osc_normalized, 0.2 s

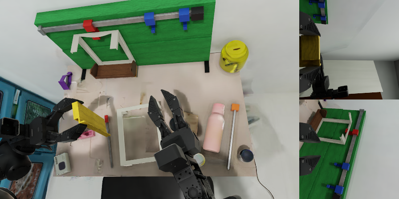R 335 -114 297, 89 41 -20, 44 -88 17, 28. L 286 99 331, 30 -92 26, -95 -30 3, 66. Camera 150 -205 829, 32 21 -93, 3 -98 -21

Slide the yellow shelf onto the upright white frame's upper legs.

[-0.062, 0.286, 0.036, 0.113, -0.175, 0.022, 0.37, 0.274, -0.054, -0.013, -0.187, 0.332, 0.036, 0.53]
